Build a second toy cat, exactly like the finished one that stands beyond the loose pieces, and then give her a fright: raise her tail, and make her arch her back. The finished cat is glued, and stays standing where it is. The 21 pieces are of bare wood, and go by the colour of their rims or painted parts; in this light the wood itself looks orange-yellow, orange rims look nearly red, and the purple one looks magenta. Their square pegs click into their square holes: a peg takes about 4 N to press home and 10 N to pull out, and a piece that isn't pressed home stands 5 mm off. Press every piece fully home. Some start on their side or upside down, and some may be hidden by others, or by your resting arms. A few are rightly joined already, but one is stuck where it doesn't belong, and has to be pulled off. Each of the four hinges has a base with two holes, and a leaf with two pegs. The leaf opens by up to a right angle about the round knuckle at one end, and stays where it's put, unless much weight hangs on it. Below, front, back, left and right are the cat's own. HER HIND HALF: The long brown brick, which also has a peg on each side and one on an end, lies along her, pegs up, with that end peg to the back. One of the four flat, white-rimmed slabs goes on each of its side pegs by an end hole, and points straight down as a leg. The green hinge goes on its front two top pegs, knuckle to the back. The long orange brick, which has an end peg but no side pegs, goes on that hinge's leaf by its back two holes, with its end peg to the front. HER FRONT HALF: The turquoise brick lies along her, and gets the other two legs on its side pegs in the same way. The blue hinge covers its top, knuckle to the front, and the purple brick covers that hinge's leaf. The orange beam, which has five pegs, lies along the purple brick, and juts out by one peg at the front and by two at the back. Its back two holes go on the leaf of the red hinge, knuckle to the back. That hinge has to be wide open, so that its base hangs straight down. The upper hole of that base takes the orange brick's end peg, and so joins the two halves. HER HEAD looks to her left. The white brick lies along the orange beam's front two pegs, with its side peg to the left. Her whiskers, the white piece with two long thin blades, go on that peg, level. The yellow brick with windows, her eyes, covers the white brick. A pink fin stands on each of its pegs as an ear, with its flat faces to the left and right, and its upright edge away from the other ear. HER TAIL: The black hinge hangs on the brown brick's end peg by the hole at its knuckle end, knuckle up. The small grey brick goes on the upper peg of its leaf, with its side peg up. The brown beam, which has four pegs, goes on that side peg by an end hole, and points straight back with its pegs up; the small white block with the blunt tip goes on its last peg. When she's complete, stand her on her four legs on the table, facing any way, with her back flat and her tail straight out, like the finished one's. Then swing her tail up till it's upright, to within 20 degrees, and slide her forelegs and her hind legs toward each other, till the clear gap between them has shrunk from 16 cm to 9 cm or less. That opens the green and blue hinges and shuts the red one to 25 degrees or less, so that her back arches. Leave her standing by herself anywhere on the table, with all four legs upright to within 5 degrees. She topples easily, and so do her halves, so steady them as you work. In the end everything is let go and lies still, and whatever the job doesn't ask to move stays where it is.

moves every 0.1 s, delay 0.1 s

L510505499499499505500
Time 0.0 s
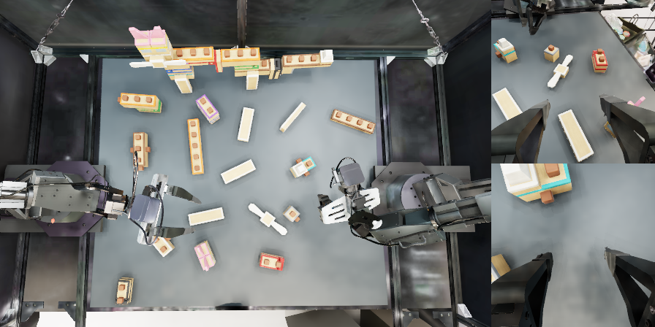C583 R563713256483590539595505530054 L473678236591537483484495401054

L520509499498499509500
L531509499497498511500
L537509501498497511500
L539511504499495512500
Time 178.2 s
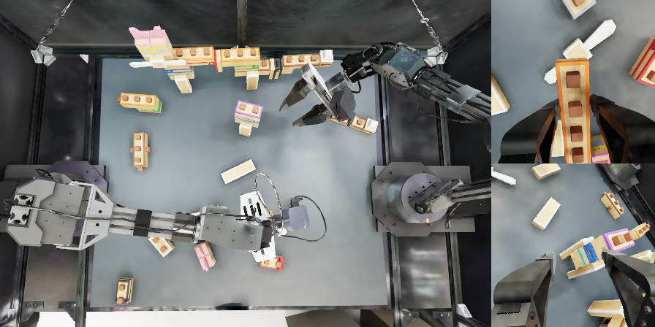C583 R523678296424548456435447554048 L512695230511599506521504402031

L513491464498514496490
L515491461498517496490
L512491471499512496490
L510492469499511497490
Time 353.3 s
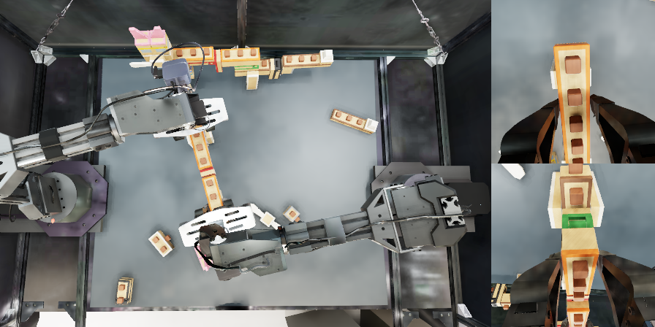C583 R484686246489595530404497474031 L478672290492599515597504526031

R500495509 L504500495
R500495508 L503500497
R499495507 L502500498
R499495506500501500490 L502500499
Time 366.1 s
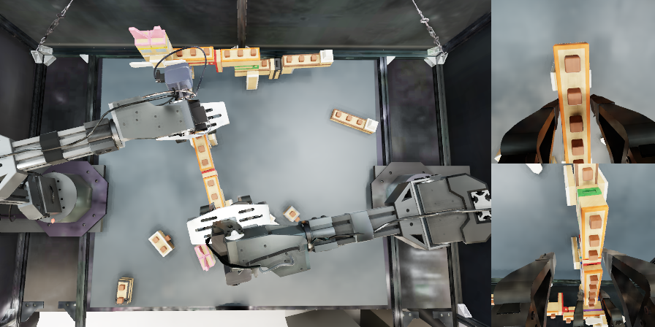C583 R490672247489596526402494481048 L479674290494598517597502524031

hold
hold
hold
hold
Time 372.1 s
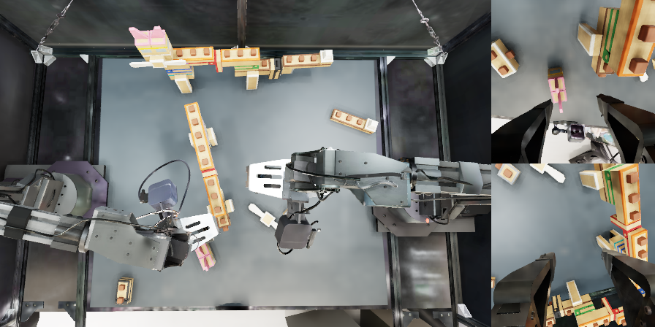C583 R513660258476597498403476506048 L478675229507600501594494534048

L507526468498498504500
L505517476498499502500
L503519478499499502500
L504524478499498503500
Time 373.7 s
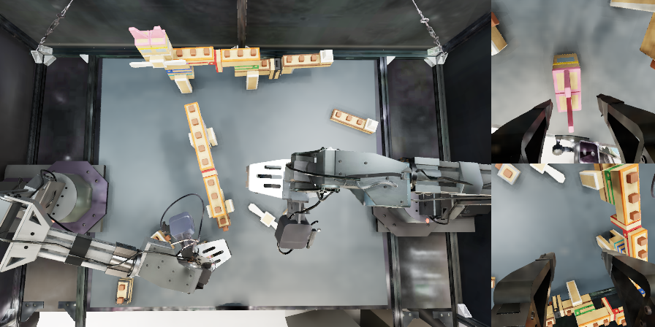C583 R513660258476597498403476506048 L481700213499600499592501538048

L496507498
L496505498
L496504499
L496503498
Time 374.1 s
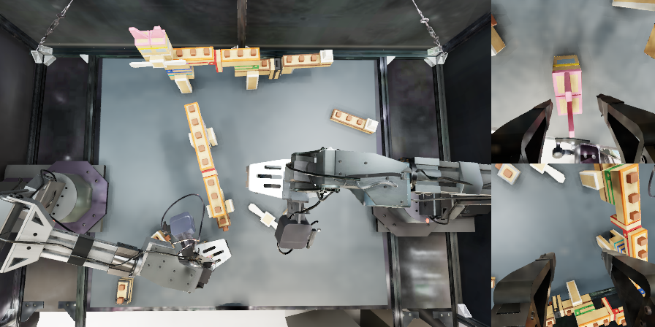C583 R513660258476597498403476506048 L481701213499600499592501538048

L496503498
L496503498
L497502499
hold
hold
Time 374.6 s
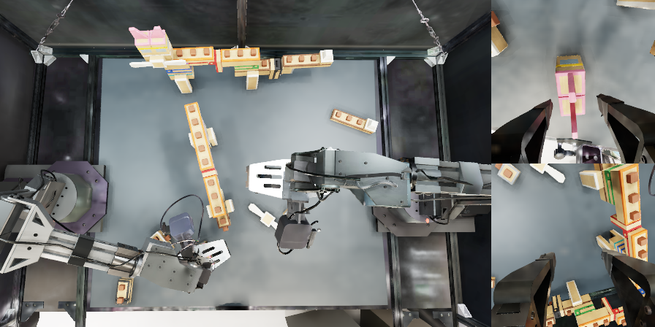C583 R513660258476597498403476506048 L480702213499600498592502539048

hold
L499504500
L499508501
L499511501501500501500
L499511501
L499512501
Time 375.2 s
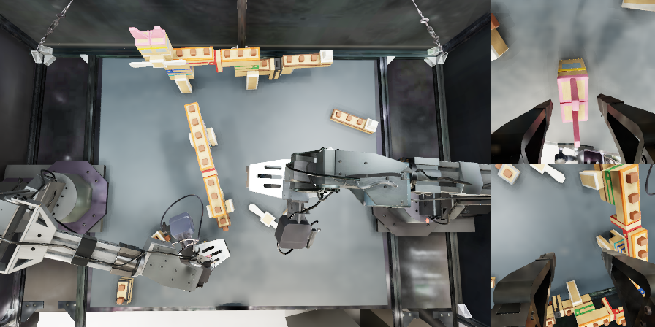C583 R513660258476597498403476506048 L480704213497600499592503539048

L500510500
L500510500
L501506500
L500506500
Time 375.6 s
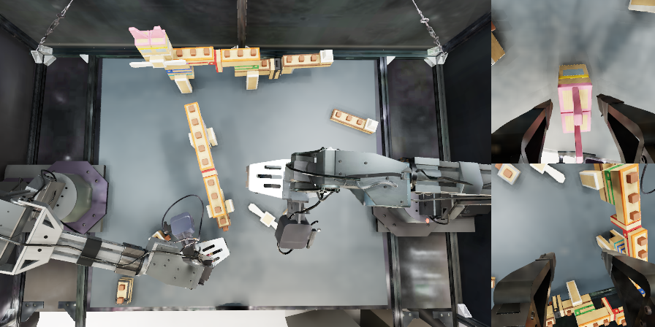C583 R513660258476597498403476506048 L480708213497600499592503539048

L500508500
L500508500
L501505500
L500503500
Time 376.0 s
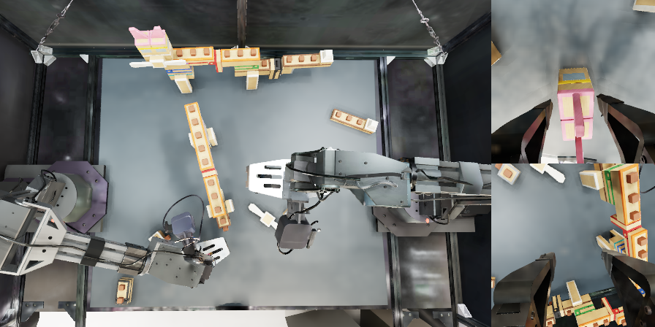C583 R513660258476597498403476506048 L480710213497600499592503539048

hold
hold
hold
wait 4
L500500500500500500460
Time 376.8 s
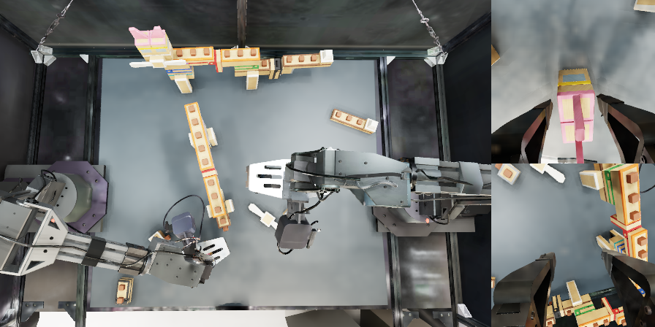C583 R513660258476597498403476506048 L480711213497600499592503539048

L501499500500500499460
L500500500500500500465
L500500500500500500469
L500500500500500500469
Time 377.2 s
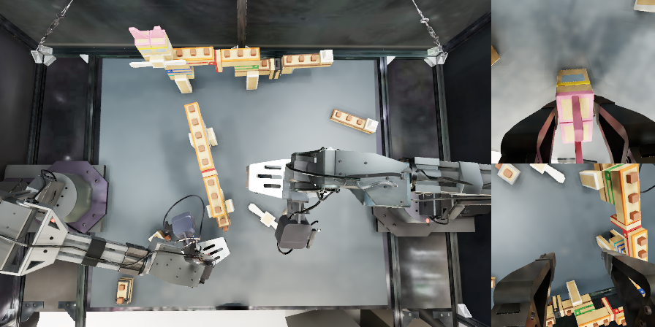C583 R513660258476597498403476506048 L480711213497600499592503539031

L500499500500500500469
L499492500500502500490
L499485500500504499490
L499479499500508499490
L500476499499510498490
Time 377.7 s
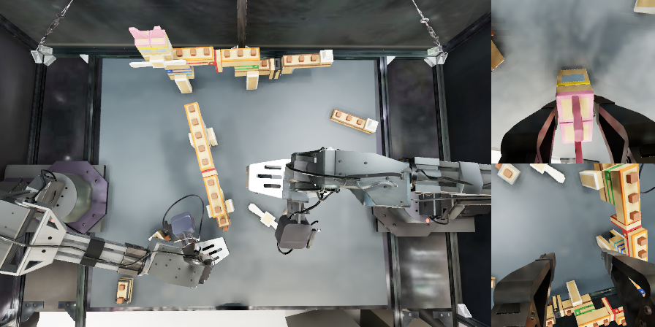C583 R513660258476597498403476506048 L479710213496600500593504536031

L501476498499512497490
L502476497498513497490
L501478497498516497490
L501479497498518496490
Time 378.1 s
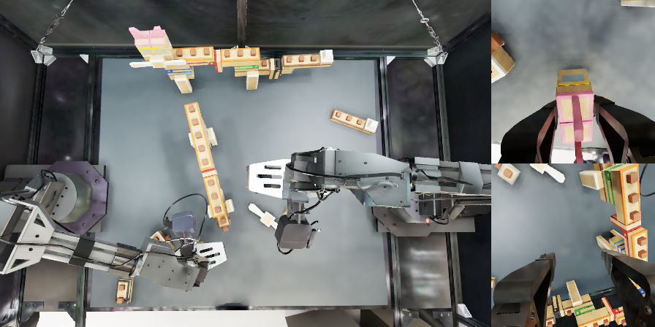C583 R513660258476597498403476506048 L477705213496600500598504522031

L500480497498520495490
L498482497499520496490
L497484498499521497490
L495486499499521497490
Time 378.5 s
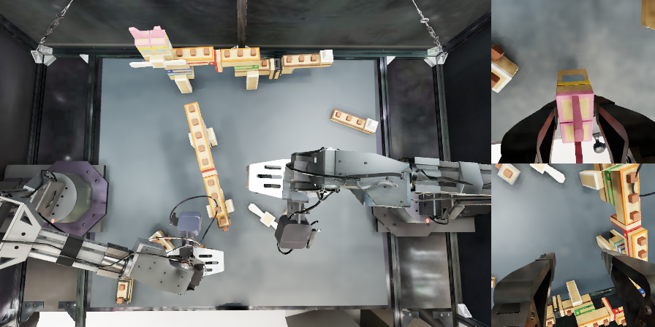C583 R513660258476597498403476506048 L476700211499600499600501497031

L495486500499521497490
L495486500500522497490
L495486499500522497490
L495486500500522497490
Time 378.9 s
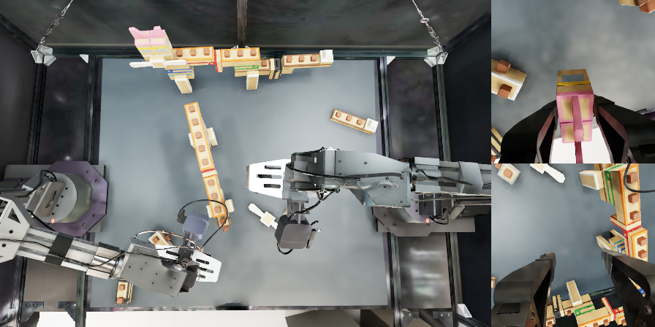C583 R513660258476597498403476506048 L474697210500600499596499471031

L495487500500522497490
L495488501500522496490
L495487500500522496490
L496487500500522496490
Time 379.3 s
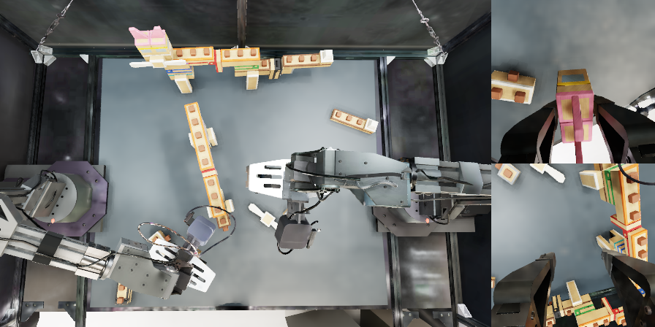C583 R513660258476597498403476506048 L471694209502600499584498446031

L496488501500522497490
L495489502500522497490
L494490501500522497490
L494491502500522497490
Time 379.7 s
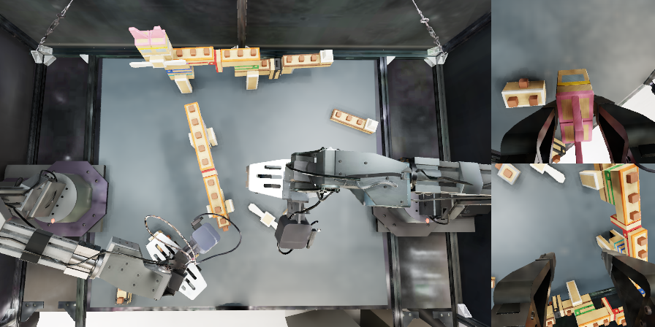C583 R513660258476597498403476506048 L469691209504600499566497425031

L494492501501522498490
L493493502501521498490
L492495502501521498490
L492495503501522498490
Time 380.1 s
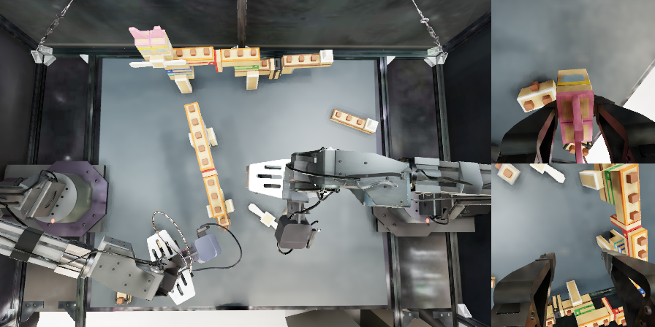C583 R513660258476597498403476506048 L465690209504600499543497410031

L493496503501522498490
L493496502501522499490
L492496503501522499490
L492496503501522499490
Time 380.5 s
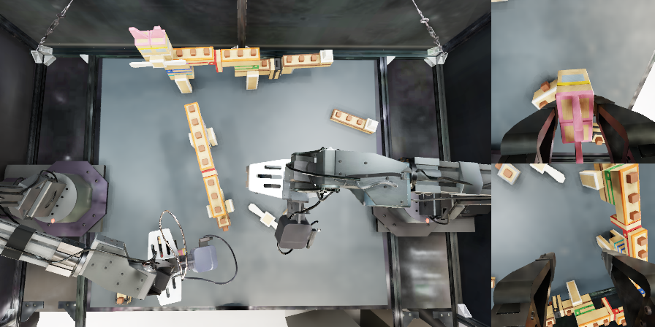C583 R513660258476597498403476506048 L461690210504600499517499401031

L492498503501522499490
L492498503501522499490
L492498503501522499490
L493497503501522499490
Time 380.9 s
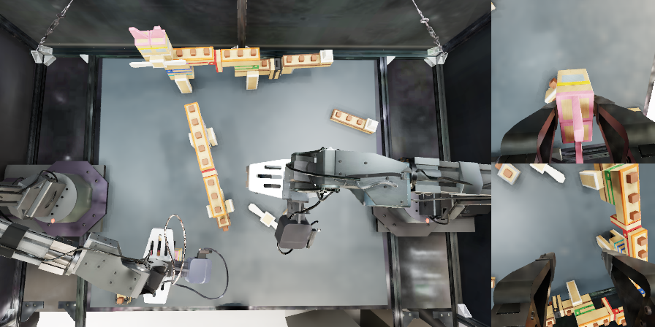C583 R513660258476597498403476506048 L456690211503600500489500401031

L493498503501522499490
L493498503500521499490
L492499503500521500490
L493499503500521500490
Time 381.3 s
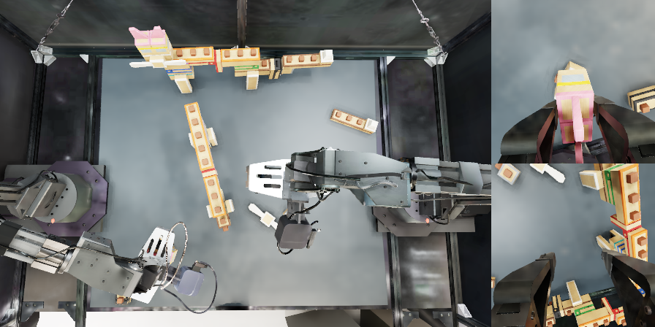C583 R513660258476597498403476506048 L452690212502600501462502407031

L493500502500520500490
L494501502500519500490
L495502501500517499490
L495504501500516500490
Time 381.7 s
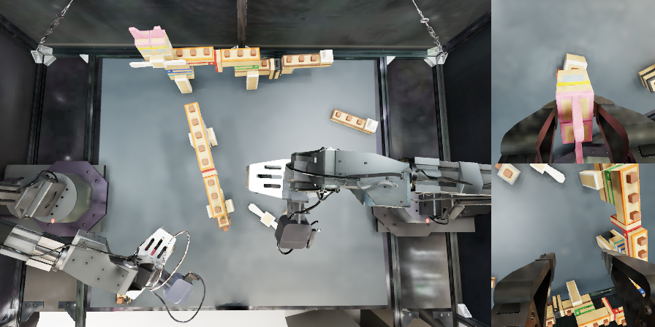C583 R513660258476597498403476506048 L448691214501600502441502420031

L497506500500514500490
L498507500499511499490
L499506500499507499490
L500506499499505499490
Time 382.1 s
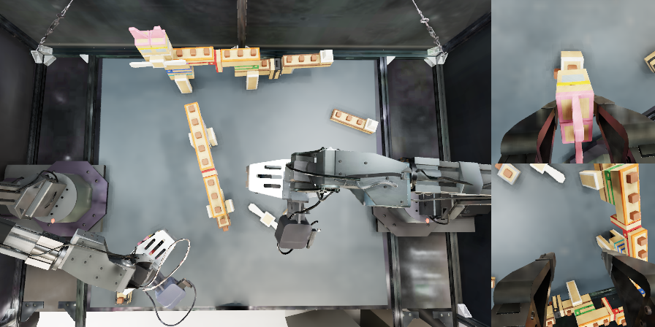C583 R513660258476597498403476506048 L446694215501600502429502430031

L501506499499505499490
L501507499499505499490
L500507499499504500490
L501504499
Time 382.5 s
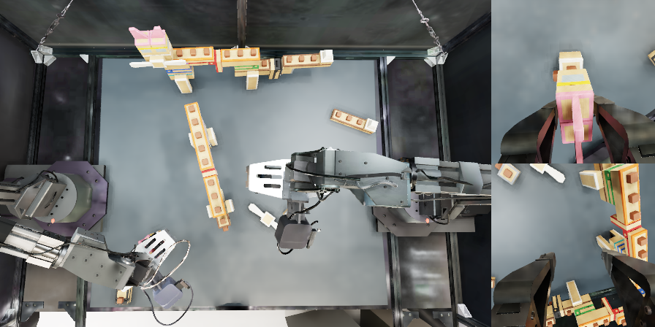C583 R513660258476597498403476506048 L445696215501600501425502434031

L501502499
L502502499
L502502499
L502501499
